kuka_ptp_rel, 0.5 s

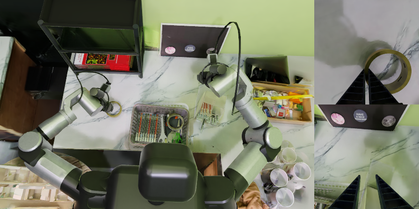R joints -72 -61 32 -94 -66 90 -54, 537 -233 216, 54 7 -84, 11 -99 -1, 33. L joints -55 77 -53 -104 75 67 65, 426 280 34, 28 -10 -95, -33 -94 0, 8. Camera 44 11 1186, 33 -1 -94, 3 -100 2

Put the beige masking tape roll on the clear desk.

R: GRIP(33.5)
L: PTP_REL {A1 0.71, A2 -0.89, A3 -0.69, A4 0.72, A5 -1.21, A6 -0.80, A7 -0.03}
L: GRIP(28.0)
